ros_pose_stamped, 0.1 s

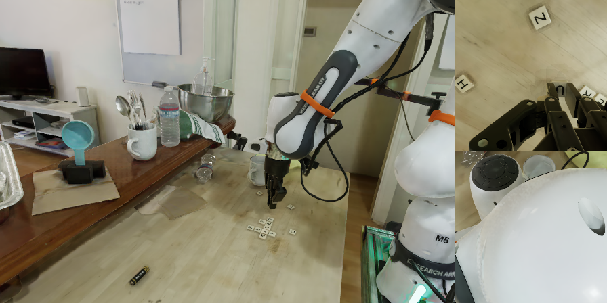R 373 -126 37, 2 -2 -100, -55 83 -3, 17. Camera 223 634 518, 35 -86 -38, -92 -39 5
pose: {position: {x: 0.3726, y: -0.1257, z: 0.0370}, orientation: {x: -0.288, y: 0.957, z: -0.012, w: 0.005}}
gripper: {position: 0.0173}

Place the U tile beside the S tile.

pose: {position: {x: 0.3920, y: -0.0928, z: 0.0429}, orientation: {x: -0.170, y: 0.985, z: -0.001, w: -0.002}}
gripper: {position: 0.0004}
